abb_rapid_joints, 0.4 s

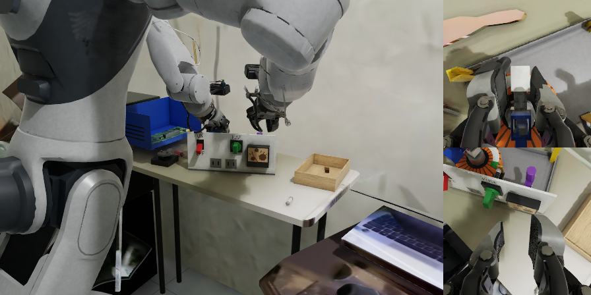R joints 43 17 -68 -127 -36 -13 18, 330 -237 178, 55 57 -62, 72 -70 -1, 28. L joints -4 -103 45 -84 -110 41 62, 430 -34 94, 73 7 -68, 12 -99 2, 19. Camera -517 -756 445, 75 58 -32, 61 -79 0
T_ROB_R: MoveAbsJ [43.4,17.5,-68.3,-127.4,-35.9,-12.6,18.4], vmax, fine, tool0;
T_ROB_R: g_MoveTo 27.6;
T_ROB_L: MoveAbsJ [-4.0,-103.3,45.4,-83.9,-110.3,40.6,62.3], vmax, fine, tool0;
T_ROB_L: g_MoveTo 19.2;

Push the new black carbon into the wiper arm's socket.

T_ROB_R: g_MoveTo 27.9;
T_ROB_L: MoveAbsJ [-0.6,-105.3,42.4,-78.4,-120.7,41.5,70.5], vmax, fine, tool0;
T_ROB_L: g_MoveTo 0.0;
